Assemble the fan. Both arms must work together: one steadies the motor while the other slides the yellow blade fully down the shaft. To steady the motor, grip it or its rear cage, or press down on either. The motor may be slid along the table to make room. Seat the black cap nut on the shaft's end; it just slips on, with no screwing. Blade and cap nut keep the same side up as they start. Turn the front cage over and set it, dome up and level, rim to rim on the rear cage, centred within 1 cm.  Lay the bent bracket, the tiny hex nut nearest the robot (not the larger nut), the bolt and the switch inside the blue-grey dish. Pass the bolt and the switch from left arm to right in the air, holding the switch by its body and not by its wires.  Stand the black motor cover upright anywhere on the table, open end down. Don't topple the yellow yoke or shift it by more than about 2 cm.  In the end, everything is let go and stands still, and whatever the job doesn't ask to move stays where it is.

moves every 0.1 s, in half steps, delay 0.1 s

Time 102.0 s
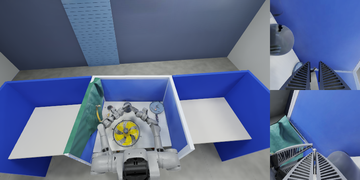C552 R473808433425500566551563558004e532785295 L470806436564521574514402515022e417784292

R592536503495520476500 L433474471511490523500e469504440
R623554520494530462500 L416464460522480549500
R633558523496534456500 L418454450527476557500
R635558523496534456500 L420456448527478555500
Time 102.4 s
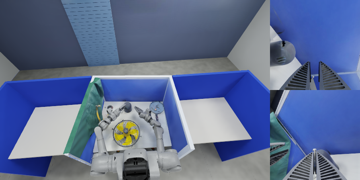C552 R490814434436514576569554548004e534786287 L456799431552525581534406507022e413785281

R635556523494534458500 L420454448526480551510
R635556523494532460500 L416458448524480551510
R631554518492528464500 L416460448524480549514
R629554516490526467500 L418460448524480547510
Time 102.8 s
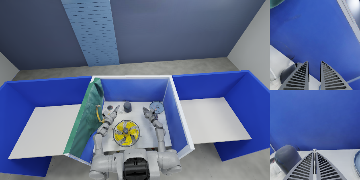C552 R515826439461532586590532529004e536787282 L439790422529525592566425499033e412784262

R625552514487524471500 L454478468515488527505
R621550514487520475500 L491496486504498508500
R619548514487518477500 L502502496
R622550512485516479500
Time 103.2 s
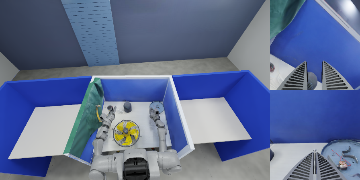C552 R538837441481545587598516513004e538787284 L430786417519521596578437498039e410781251

R620548512483516479500
R622548512483516479500
R595544515489512485500
R577540516493510488500
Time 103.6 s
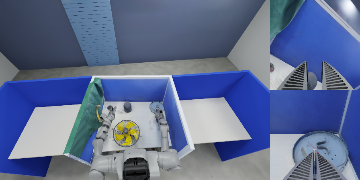C552 R559847443496557582600504502004e542787291 L431786417519521596578438498039e410781251

R545534518496506492500
R525528523
R515514517502502498517
R514500509502502498517
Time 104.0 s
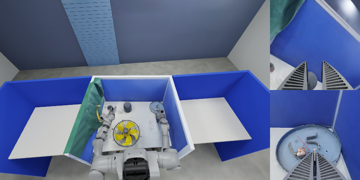C552 R565855445500559581600501499006e543786296 L431786417519521596578438498039e410781251

R512494505502502498511
R512496505
R512496505
R512496503
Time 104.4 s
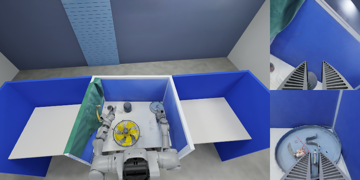C552 R565855446500559581600501499019e543786296 L431786417519521596578438498039e410781251

R510496502
R508498502
R504498502
hold
